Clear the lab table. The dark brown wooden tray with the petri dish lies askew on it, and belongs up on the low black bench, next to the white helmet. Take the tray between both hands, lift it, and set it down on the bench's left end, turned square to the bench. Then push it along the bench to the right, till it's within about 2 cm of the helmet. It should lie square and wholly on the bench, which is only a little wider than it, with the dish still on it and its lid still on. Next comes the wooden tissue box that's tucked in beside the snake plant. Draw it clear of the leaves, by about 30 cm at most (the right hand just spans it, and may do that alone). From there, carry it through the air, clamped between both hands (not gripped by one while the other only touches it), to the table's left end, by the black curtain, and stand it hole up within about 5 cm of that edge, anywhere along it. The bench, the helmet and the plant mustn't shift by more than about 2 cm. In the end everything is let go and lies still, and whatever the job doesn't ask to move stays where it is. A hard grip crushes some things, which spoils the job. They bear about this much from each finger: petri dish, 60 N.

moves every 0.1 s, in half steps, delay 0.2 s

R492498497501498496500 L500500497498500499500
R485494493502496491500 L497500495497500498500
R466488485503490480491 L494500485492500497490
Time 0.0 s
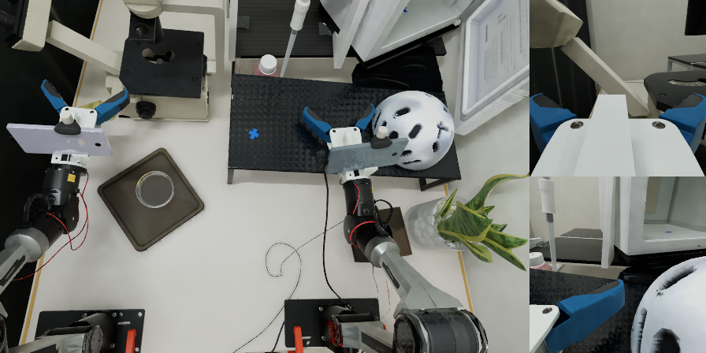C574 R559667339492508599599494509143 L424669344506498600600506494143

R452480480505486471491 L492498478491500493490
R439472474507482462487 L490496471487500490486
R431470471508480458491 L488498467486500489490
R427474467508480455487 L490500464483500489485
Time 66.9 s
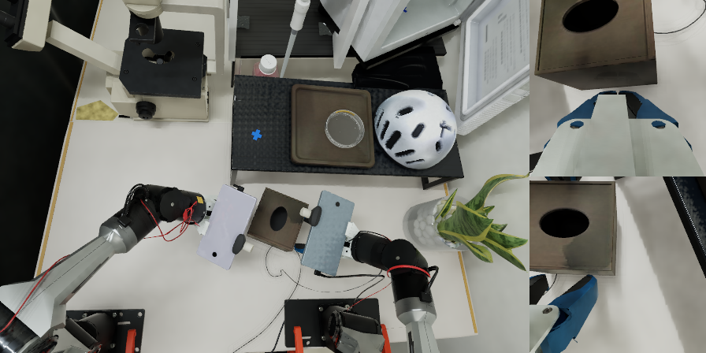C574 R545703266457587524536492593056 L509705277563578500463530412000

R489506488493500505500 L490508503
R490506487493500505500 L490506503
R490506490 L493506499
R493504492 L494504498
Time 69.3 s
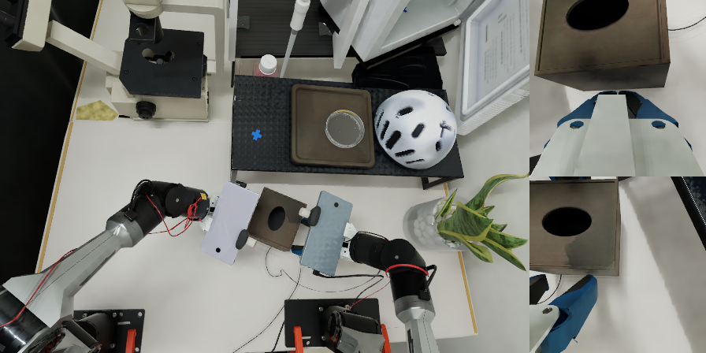C574 R543704265454586522537496593056 L511707278562578500464528411000

R495498503 L522494497
R492496504 L522494495
R492496504 L519492495
R492496507 L523490493
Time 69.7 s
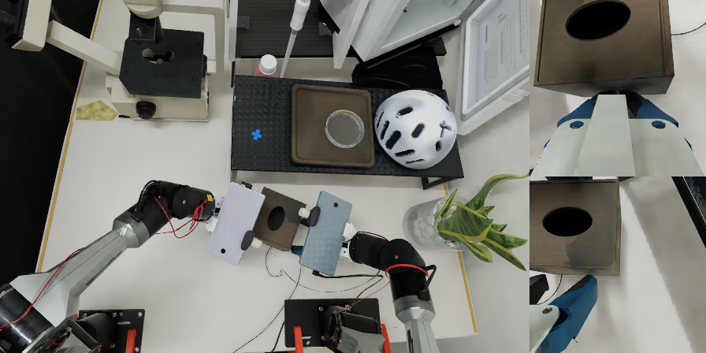C574 R542704264454586522537496593056 L512707278561579500463528411000

R491494508 L527490491
R493494509 L527490491
R493492509 L526488493
R493492509 L527488491
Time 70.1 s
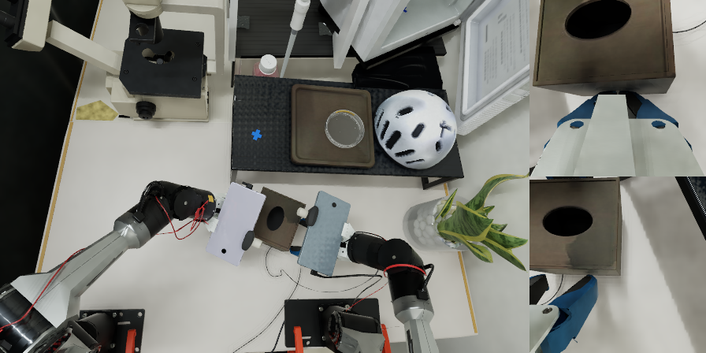C574 R542704264455587521537497593056 L512707278560580500463528411000

R493492509 L527488491
R493492509 L525488492
R491490508 L522490492
R489490507 L517492491
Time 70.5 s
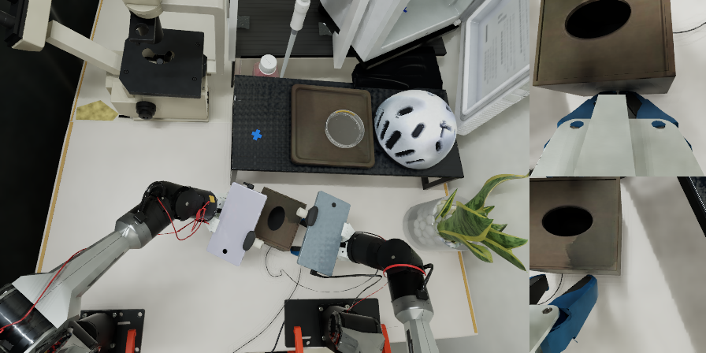C574 R543704264456587521537496593056 L513707278560580501463528412000

R488490508 L517490491
R488490508 L517490491
R488490508 L517492491
R489490507 L516492492
R489490507 L516492492
R489490507 L516492492
R488490508 L516492492
R489490507 L516492492
R489490507 L516492492
R487488507 L517490491
R487486507 L519488489
R484476508 L520476488
R483466509 L521466486
R475450508502500507500 L517450485
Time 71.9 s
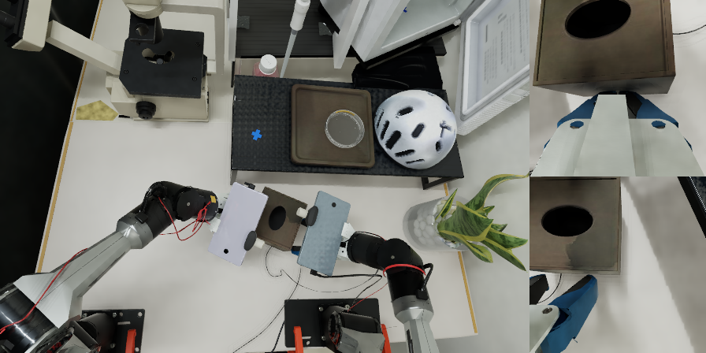C574 R543704264457588521537496593056 L513707278559580501463528412000

R471438505501498508500 L511436483
R454432499501496511500 L495428478498498496500
R443430495503494512500 L481424472500496497500
R424436496504492514500 L460432470500492497500
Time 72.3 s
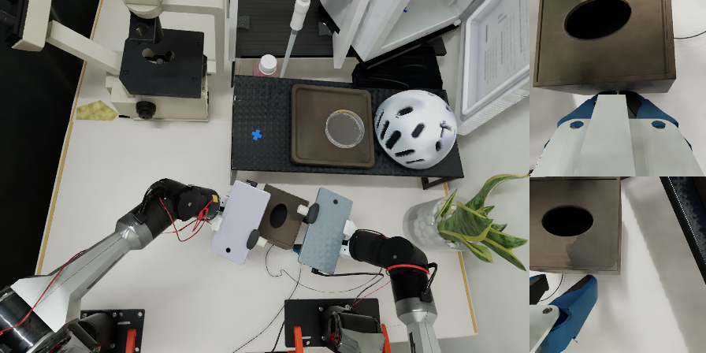C574 R543699265458588521536495593056 L513702279559581502464529411000

R412442499504490514500 L445440469501490498500
R425456501504492514500 L459456475500490497500
R421464509506492515500 L455468482501488498500
R413468513508490516500 L446474490502486497500
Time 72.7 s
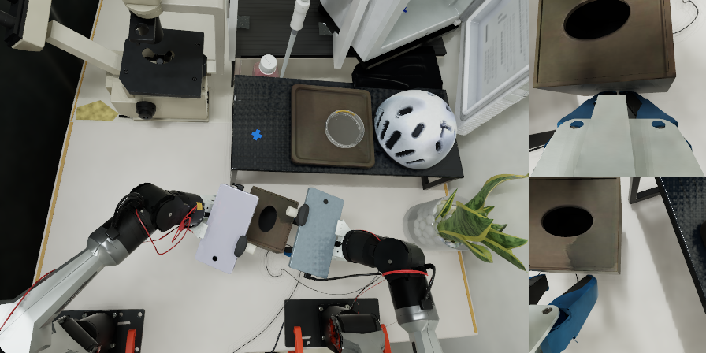C574 R533693262454587517531498595056 L503695275555583505467527410000

R411470519508492516500 L445476495502484497500
R406470525509492517500 L439480503504482498500
R399472530509490517500 L433482508506480499500
R404470534509490517500 L436482510507482498500
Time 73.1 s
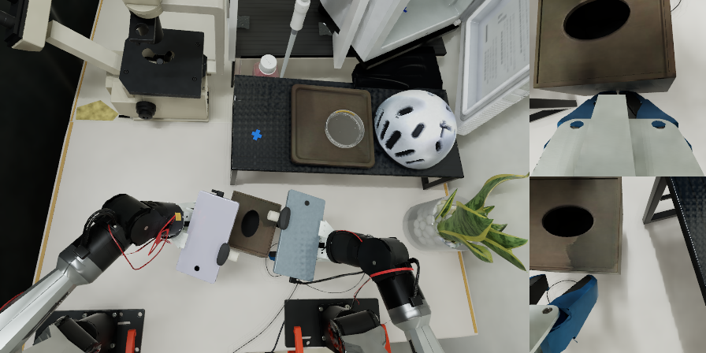C574 R524692261451586513524499597056 L492694272552585508471526408000

R400470538509490517500 L433484513507480498500
R395468542511490519500 L431486516506480499500
R401470541511492519500 L435486517504480498500
R397468543511490519500 L433486520504480498500
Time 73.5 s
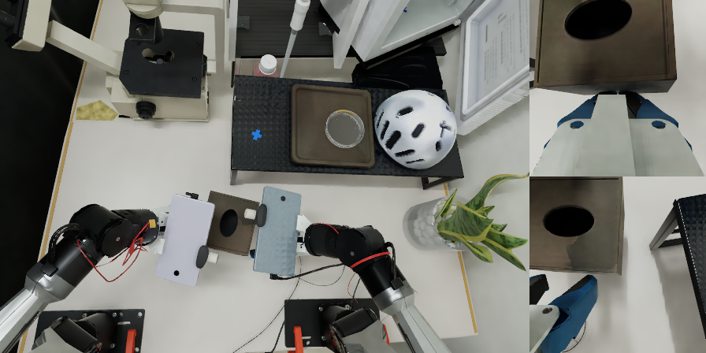C574 R512693263447584509516500599056 L479693272548587513479527406000

R393468545511488519500 L429488522506478499500
R398468541509488517500 L434488522506480499500
R396468540509488517500 L434488522506480499500
R392466539508486519500 L430488521506478499500
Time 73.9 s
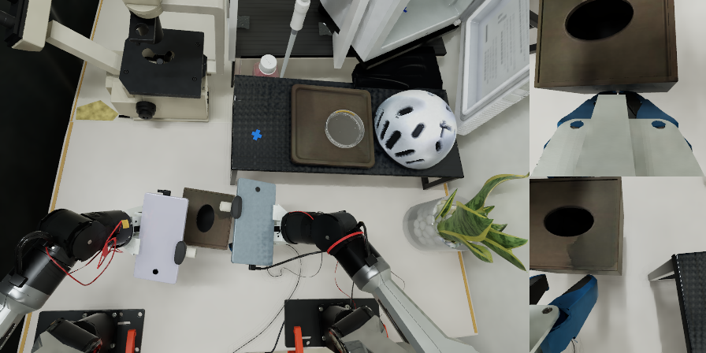C574 R499693267443582505509500600056 L466693273543588518487526404000

R397466536508486519500 L435490520506480499500
R396466535508486519500 L435490520506480499500
R391466534506484518500 L431492519506478499500
R395466529506486518500 L438492517506480499500
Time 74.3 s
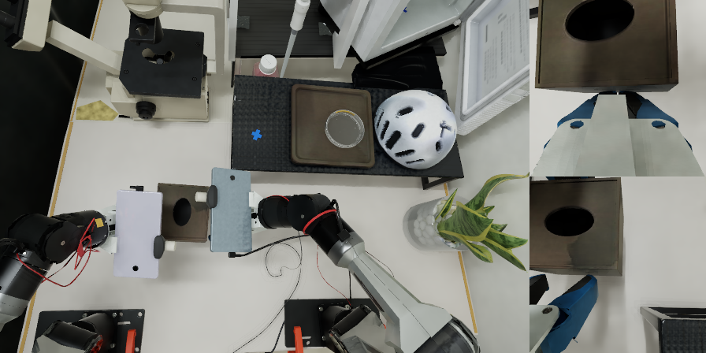C574 R487694272439579501501500600056 L454693275538590523495527404000

R393464525505484517500 L436494513503478500500
R389464521503484518500 L434496509501478498500
R394464518502484517500 L439498505501480498500
R392462514501484518500 L439498503500480500500
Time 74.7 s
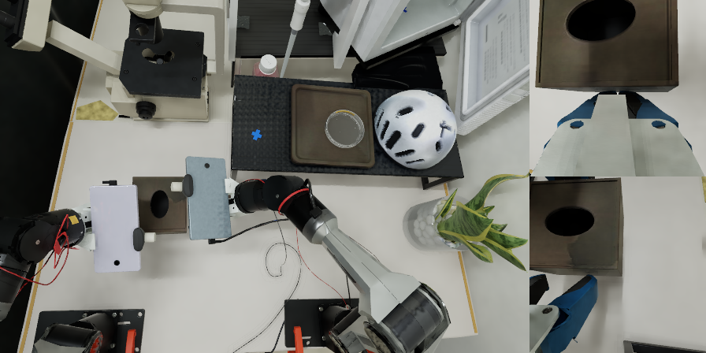C574 R474694278436577496492498600056 L441692278532590529505529404000

R387460507501482518500 L436500500500478500500
R392460504501482518500 L443500498498478499500
R389458498499482520500 L441502494498478499500
R384458495498480519500 L436502490498478499500
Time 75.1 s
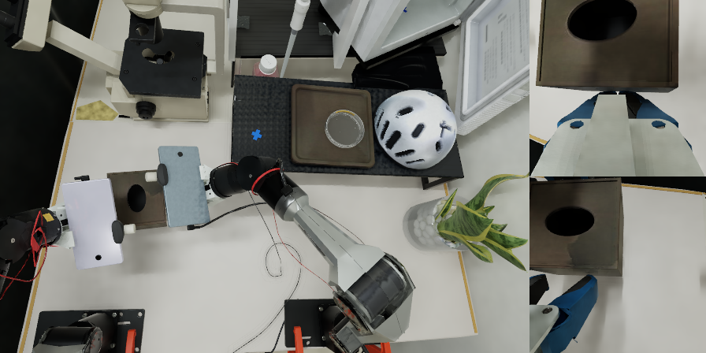C574 R462696282435575490483498598056 L429692279525591533515530406000

R393456489498482519500 L446502490498480499500
R391462482498482519500 L446510485497480500500
R388468477498480519500 L442516482497478500500
R400466474496484517500 L455516482498482499500
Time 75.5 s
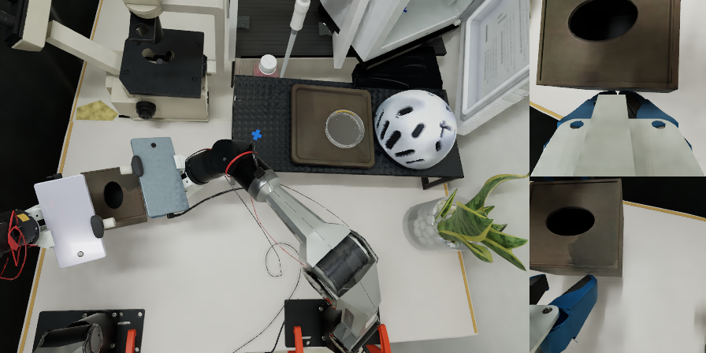C574 R450697285433572483473498596056 L417693278518592535524530408000

R402476468496484517500 L458528479498482499500
R399484466495484516500 L455538479498482499500
R403492464496484517500 L458548479500482497500
R412496460495486516500 L466552478500484497500
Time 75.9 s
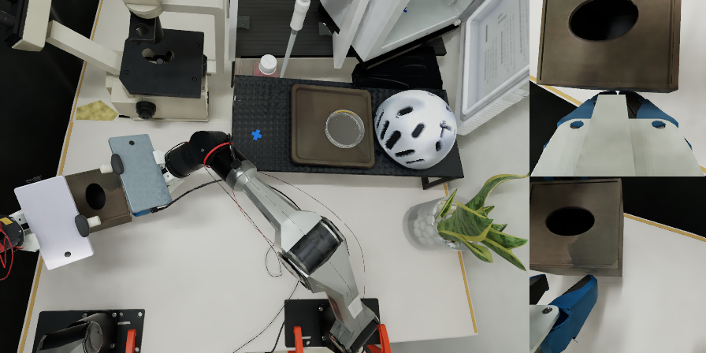C574 R439702285433570476464498593056 L408696276512593535533530410000

R430496462496490515500 L484552482498488496500
R445492466499492514500 L496550486499492494500
R457486471500494513500 L500544490499494494500
R463488476500496513500 L505540491501496493500
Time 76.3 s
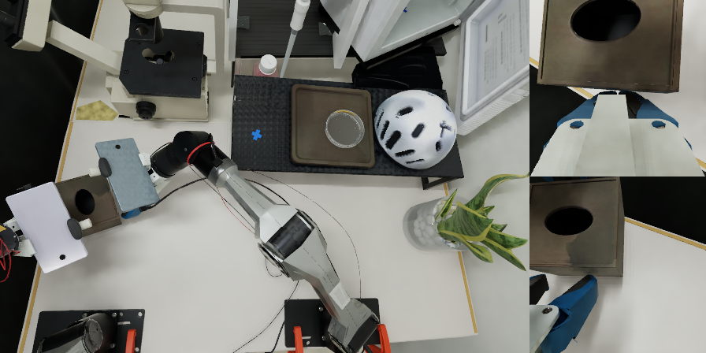C574 R433708284433568471460500592056 L401703273508593536537530412000

R471492482500496510500 L506532492499496492500
R479496488499496507500 L503526492499496492500
R487496494499498507500 L499520492499496492500
R491496498501498506500 L496516489498496493500
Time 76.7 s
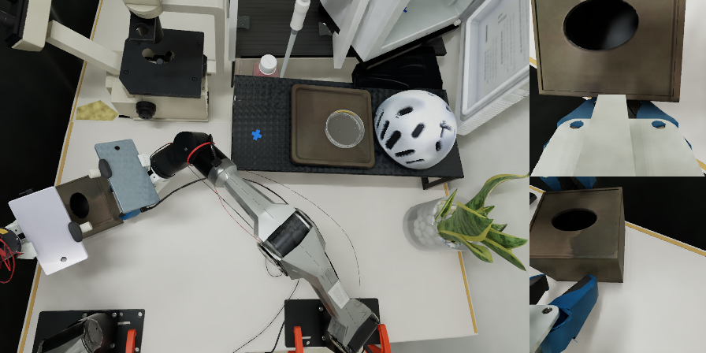C574 R432709284431566470459499591056 L400707273508593536537531412000

R493496499 L496512486498496493500
R494496501 L492510484
R496496502 L487508482
R500494503 L483506479
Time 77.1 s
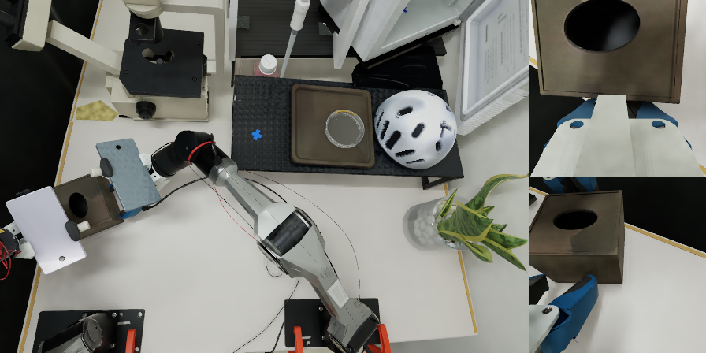C574 R431709284430565470459498591056 L400708273511592537539530413000

R500494503 L483506479
R503494505 L482506478
R503496505 L483508476
R503496505 L486510476
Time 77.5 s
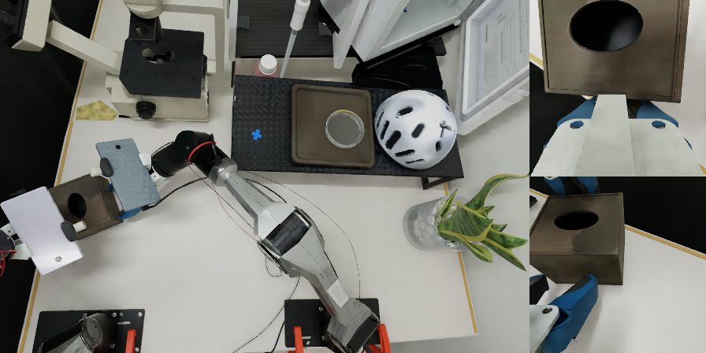C574 R431709284430564469459498591056 L399707273512592538540531414000

R503496505 L487510477494500501500
R503496505 L486510479493500502500
R503498505 L486510479493498502500
R503498505 L485510478493498502500
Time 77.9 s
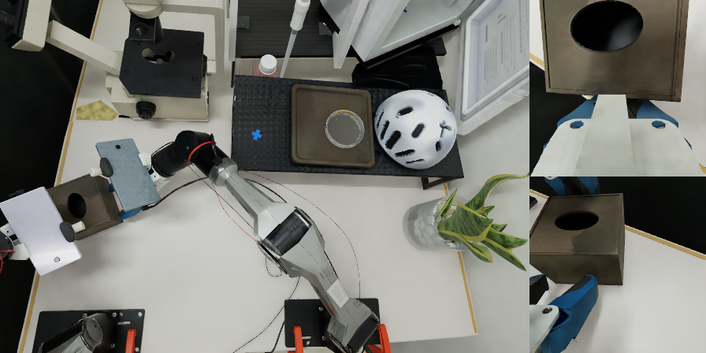C574 R431708284430564469459498591056 L399707273513591538539531413000

R503498505 L486510479
R503498505 L490508484
R503498505 L495506491
R503498505 L498506493
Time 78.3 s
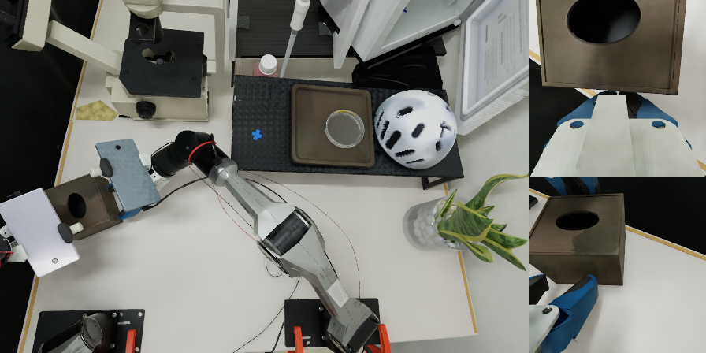C574 R431708284430564469458498591056 L398707271512592537540529413000

R502498504 L501504496
R503498502 L502504497
hold
hold
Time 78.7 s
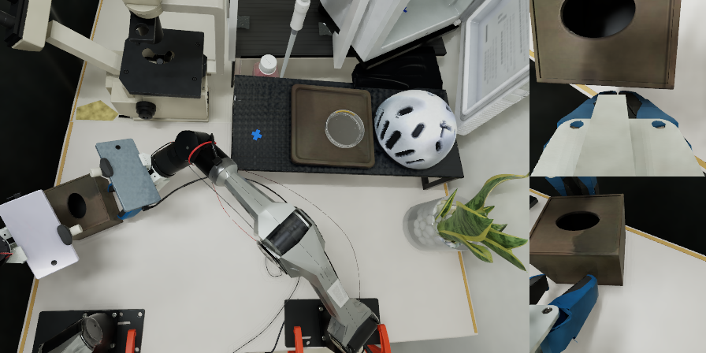C574 R431708284430564469458498591056 L397708271512593536540529413000

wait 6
R505498507 L497492500
R510496510 L493484499
R526490516500500503500 L491466498504500501500
R541484520503500505500 L487446500508500503500
